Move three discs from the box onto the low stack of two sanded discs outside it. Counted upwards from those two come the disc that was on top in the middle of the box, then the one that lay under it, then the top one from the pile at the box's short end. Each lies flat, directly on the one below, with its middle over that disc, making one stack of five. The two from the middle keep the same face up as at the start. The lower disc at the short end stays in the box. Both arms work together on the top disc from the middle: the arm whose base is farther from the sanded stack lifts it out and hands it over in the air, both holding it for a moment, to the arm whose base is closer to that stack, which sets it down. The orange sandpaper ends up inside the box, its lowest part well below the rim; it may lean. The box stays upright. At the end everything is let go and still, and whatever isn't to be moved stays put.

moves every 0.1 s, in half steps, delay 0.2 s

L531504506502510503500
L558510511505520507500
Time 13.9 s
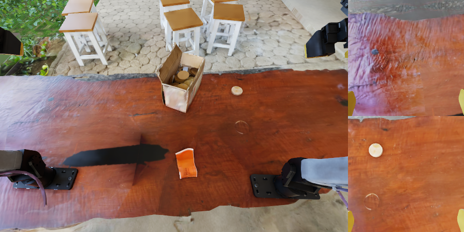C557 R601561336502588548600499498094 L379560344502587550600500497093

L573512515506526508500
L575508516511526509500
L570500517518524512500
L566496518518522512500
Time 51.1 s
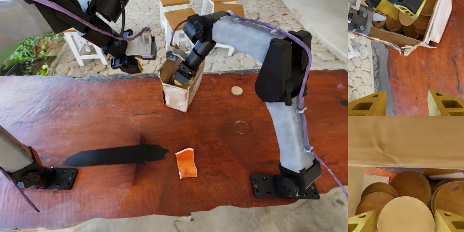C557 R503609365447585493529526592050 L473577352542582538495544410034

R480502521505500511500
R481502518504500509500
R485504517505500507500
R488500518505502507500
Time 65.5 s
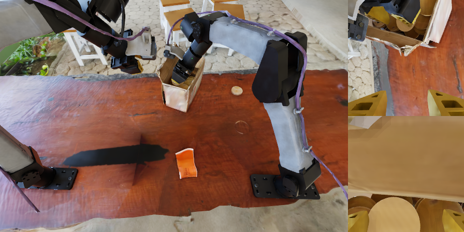C557 R501610371449586503531516594065 L473577352542582538495544410034

R501496497
R501496497
R501496497
R500494500
R500492500
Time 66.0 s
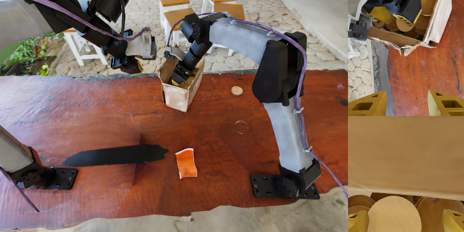C557 R501611370450586502531516594065 L473577352542582538495544410034

R500492500
R500492500
R500492500
R500492500
R500492500
R500492500
R498488497
R495484493
R494486487
R492490481
R491494484
R492498491
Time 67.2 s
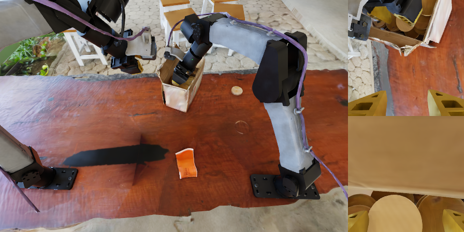C557 R502611370450586502531516594065 L473577352542582538495544410034

R489504495
R491506494
R492506496
R492506496
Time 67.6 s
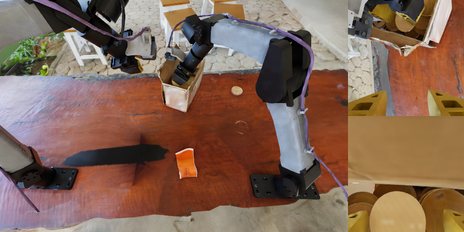C557 R502611369449586502532516593065 L473577352542582538495544410034

R493506497
R494506499
R497506502
R496506505
R497506507
R496506508
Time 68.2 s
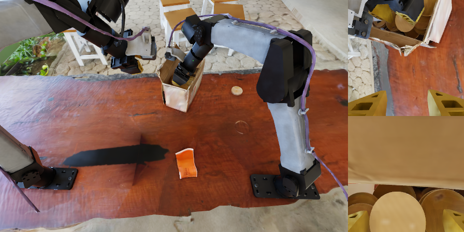C557 R502611369449586503532516594065 L473577352542582538495544410034

R496506508
R497508509
R499516506
R501522502495498493500
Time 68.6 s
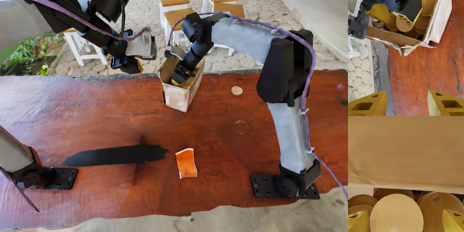C557 R501609370448585504531515594065 L473577352542582538495544410034

R503530498493498493500
R503532498493498493500
R503532498493498493500
R505532497493498493500
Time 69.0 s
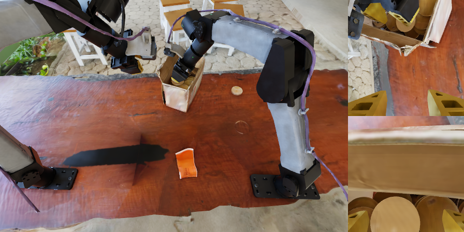C557 R501607371447585506531513594065 L473577352542582538495544410034

R505528497493498493500
R505516497497500495500
hold
hold
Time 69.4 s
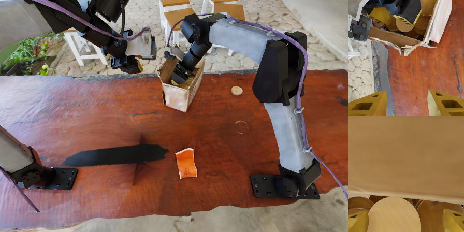C557 R501611371449586502531516594065 L473577352542582538495544410034

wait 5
R502496499
R501488497503504501500
R497484495506504501500
R495480493508506504500
R490480490511508509500
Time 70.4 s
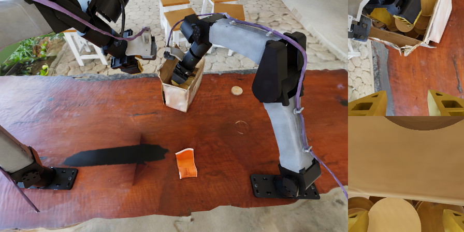C557 R501611371449586503531516594065 L473577352542582538495544410034

R488482489515510511500
R486482490511508509500
R483486497509504506500
R482492498507502503500
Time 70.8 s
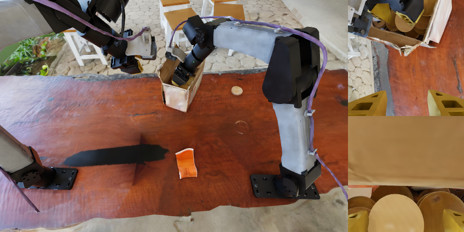C557 R502611369446584508534513593065 L473577352542582538495544410034

R482496498507500503500
R483500497507500503500
R483504497
R483508497
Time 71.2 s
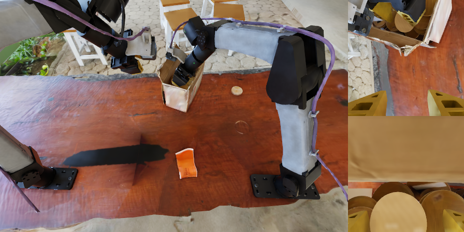C557 R502611369445583510535512593065 L473577352542582538495544410034

R483508497
R485508496
R487508495
R488508494
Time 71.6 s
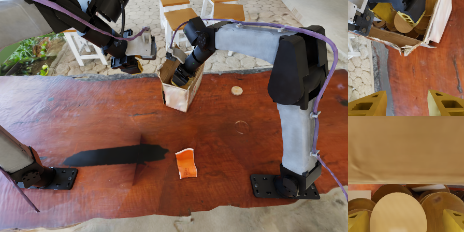C557 R501611369444582511535511593065 L473577352542582538495544410034

R488508494
R488508494
R488508494
R488508494
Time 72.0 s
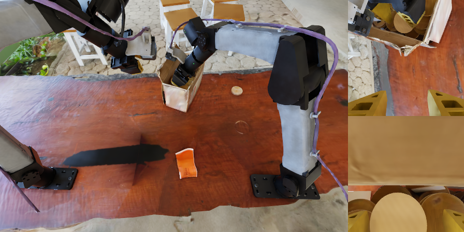C557 R501611370444582511535511593065 L473577352542582538495544410034

R492500496
R493494497
R496488498
R496480498
R495472496
R494464495
R492466496
R489468495
R486468497
R483466500503498505500
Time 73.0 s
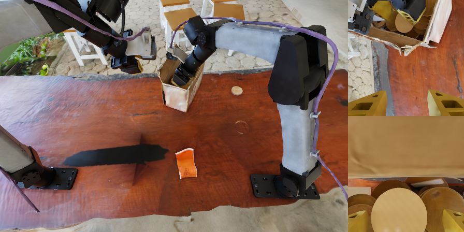C557 R502610369447584511536511593065 L473577352542582538495544410034

R481466501505498507500
R481466501505498507500
R483474500505498507500
R486482497
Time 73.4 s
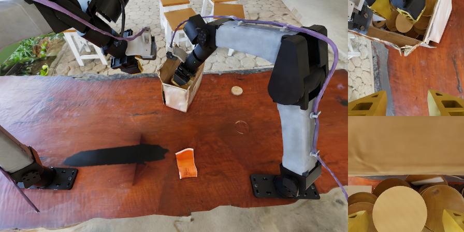C557 R503609369447584511536511593065 L473577352542582538495544410034

R491486497
R494488499
R497490499
R497492499
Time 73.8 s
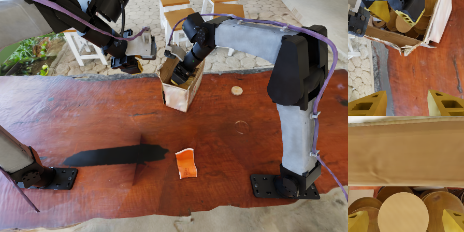C557 R501607369446583512535510593065 L473577352542582538495544410034

R497492499
R497492499
R498492501
R498494501
R498494501
R501494502
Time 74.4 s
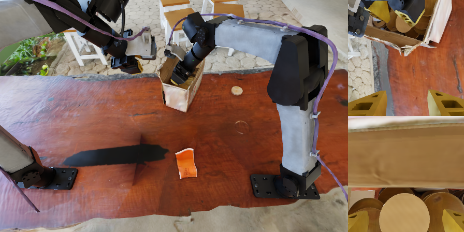C557 R501607369445583511535510593065 L473577352542582538495544410034

R501494502
R501494502
R501494502
R499494503
R501494502
R501494502
R501494502
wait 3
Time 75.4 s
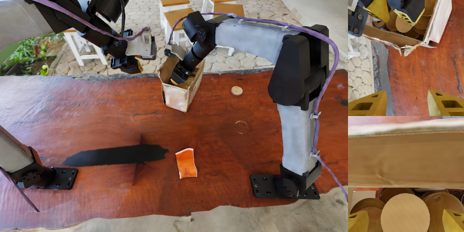C557 R501606369445583512535510593065 L473577352542582538495544410034

hold
R501508502
R498514501
R500520500
R500526500
R502532499
R501534497
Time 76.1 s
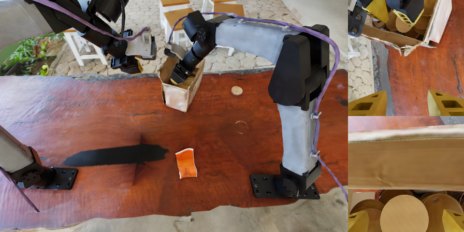C557 R500606369445582512535510593065 L473577352542582538495544410034

R502528499
R502524499
R501516497
R501516497
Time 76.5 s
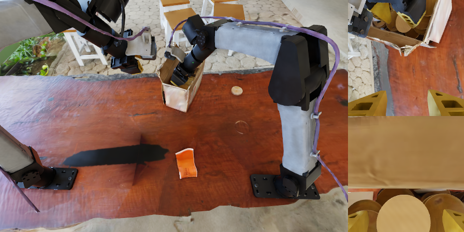C557 R500609369445582512535510593065 L473577352542582538495544410034

R502516496
R502516496
R502514496
R502508499
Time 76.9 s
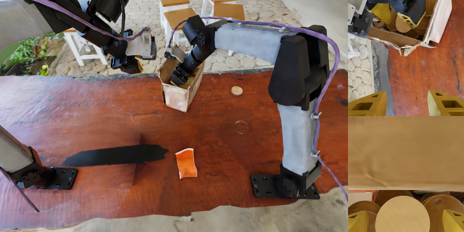C557 R500609369444582512535510593065 L473577352542582538495544410034

R500506500
hold
hold
hold
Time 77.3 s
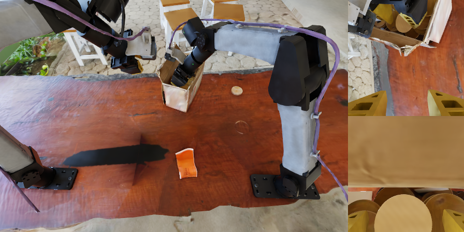C557 R500610369445582512535510593065 L473577352542582538495544410034

hold
R501504502
R502504506
R503504508
R504504509
R504504512
R505504514
R505504514
R506504515
R506506515
R506508513
R508512512
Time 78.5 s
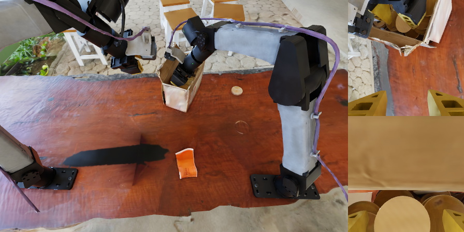C557 R500610369444582513535509593065 L473577352542582538495544410034

R508516509
R508516509
R507518507495500496500
R507522503494498495500
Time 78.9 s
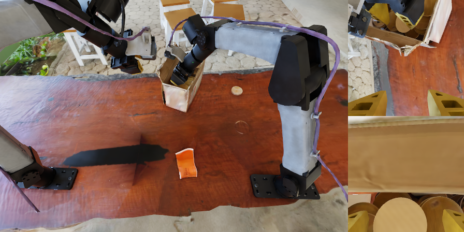C557 R500608370443581514535508593065 L473577352542582538495544410034

R505524497492498496500
R503516493495498496500
R501506494
R502502496
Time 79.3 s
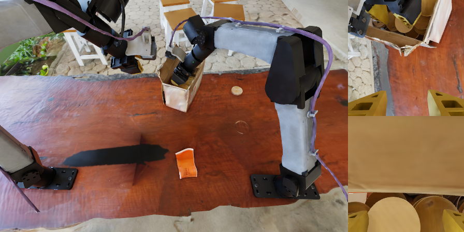C557 R501610371444582512534510593065 L473577352542582538495544410034

R502502496
R502504496
R502502496
R502502496
R502502496
hold
R502486499
R502470499
R507446495503500501500 L528506510499508498500
R509426496508502502500 L557512519498514497500
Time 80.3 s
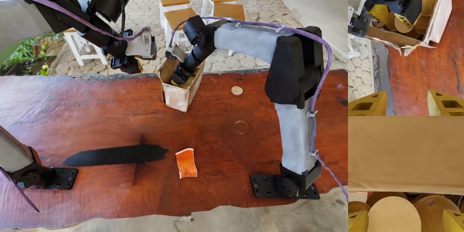C557 R501610371445583511534511593065 L473577352542582538495544410034

R509436499509502503500 L556512522498512497500
R519414496514502503500 L564522519496516498500
R530386498521504505500 L567524512493520497500
R534368501523504506500 L571516512495522496500
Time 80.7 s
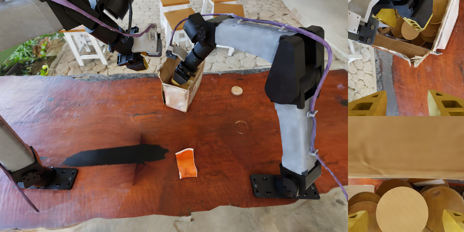C557 R503608369447584507534513593065 L478577355544582538494545411034

R546356503526506506500 L572522506493522497500
R554362501523506506500 L569528501492522498500
R565374496519508504500 L569530501490522500500
R552400498517506503500 L553528495490520500500
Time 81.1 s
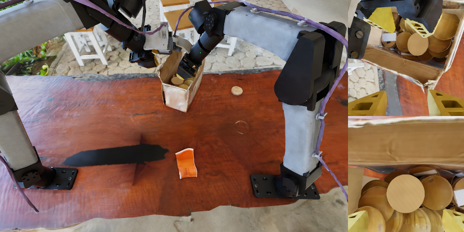C557 R507598367447584511534509593065 L487578360548580536490545411034

R560412492516504501495 L550530495491520501500
R569418487514502500495 L551532494489520502500
R582418482514502500494 L566530501490522500500
R566426483513502501494 L551536494489520502500
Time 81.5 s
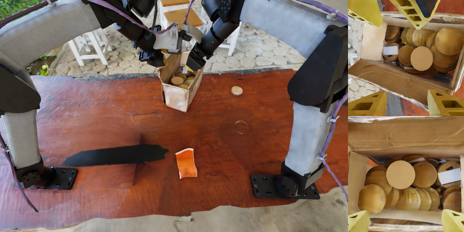C557 R515589367448584514537507593062 L494579363551579532486545412034

R569436477510502500494 L528542481487516506500
R572450470507498500494 L511538473488512508500
R579458467506498498494 L510526476491510504500
R568458472506498501494 L512522479492510503500
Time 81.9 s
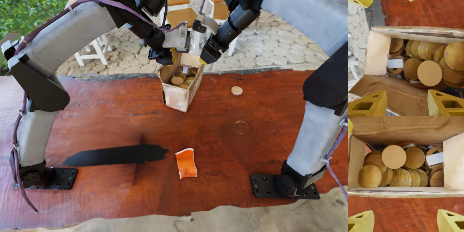C557 R527582366450585517538504592054 L501581365554579529482545412034

R555456474507498503494 L511522480492508503500
R542458473507496503494 L510522483492508503500
R539460473507496503494 L508518490494504502500
R535462473508498504494 L503516498
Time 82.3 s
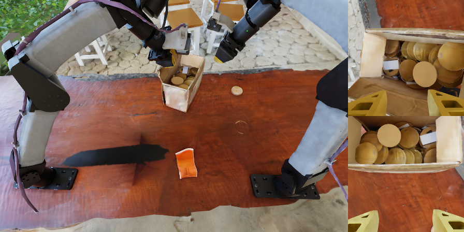C557 R538580364452586517539504592045 L501581363554580526479543412034

R530462477508498504494 L501506502
R523464477506498505494
R519464482506498505494
R517464483508498504500 L499498503
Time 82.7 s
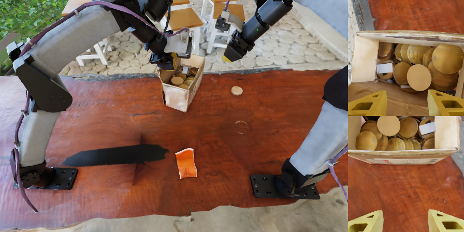C557 R543579362453587516539504592037 L502584362554581523477541411034

R517462483509498506500
R517460483509498506500
R513460484509500506500
R507462485509500506500
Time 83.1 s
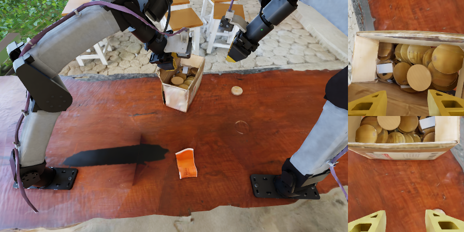C557 R546579361454587515538504592033 L502584362554581523477541411034

R501462487512500506500
R499462488512500506500
R499462488512500506500
R499466488509500506500
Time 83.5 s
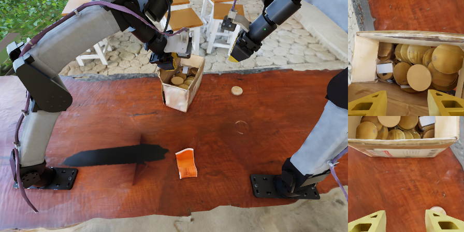C557 R548578361454587515538505592033 L502584362554581523477541411034

R499472491508500504500
R499486496
hold
R501504502
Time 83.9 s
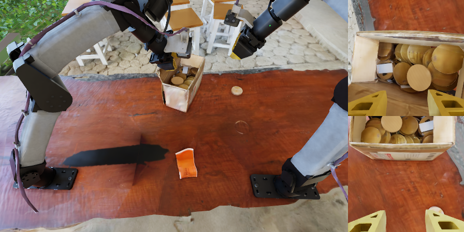C557 R548574359452586518537501593033 L502584362554581523477541411034

R499504503
R501502504
R499502503
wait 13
L503528505499500503500
L505554511497502507500
L504550509497502507500
